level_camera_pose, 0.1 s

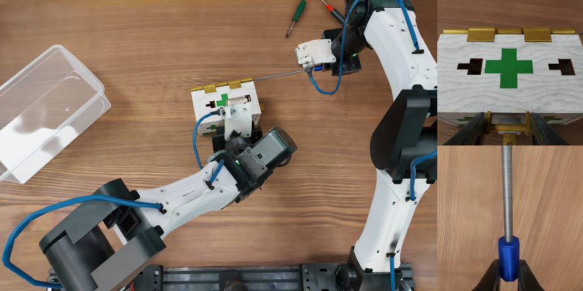R 262 706 431, -9 98 15, -18 -17 97, 13. L 27 690 275, -15 57 80, 98 0 18, 33. Camera 786, 0 95 31, 100 0 0
R566676358491598515482483597013 L507673319485557580598500518033

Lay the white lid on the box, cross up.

R566676358491598515482483597006 L506673320484558580598500519000
